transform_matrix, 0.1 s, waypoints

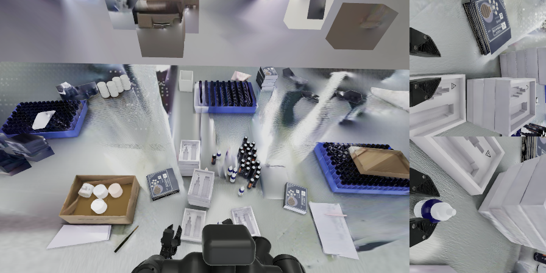R 302 -36 55, 61 36 -71, 51 -86 0, 30. L 251 214 126, 81 -6 -58, -8 -100 0, 33. Camera -62 73 1296, 64 2 -77, 7 -100 3
right matrix: 0.606 0.515 0.606 0.302 0.365 -0.857 0.364 -0.036 0.707 0.001 -0.707 0.055; gripper: 0.030
left matrix: 0.577 -0.076 0.814 0.251 -0.045 -0.997 -0.061 0.214 0.816 -0.002 -0.578 0.126; gripper: 0.033

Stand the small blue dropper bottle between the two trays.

right matrix: 0.610 0.517 0.600 0.297 0.369 -0.856 0.363 -0.035 0.701 0.000 -0.713 0.040; gripper: 0.000
left matrix: 0.570 -0.076 0.818 0.252 -0.046 -0.997 -0.061 0.215 0.821 -0.003 -0.572 0.126; gripper: 0.034
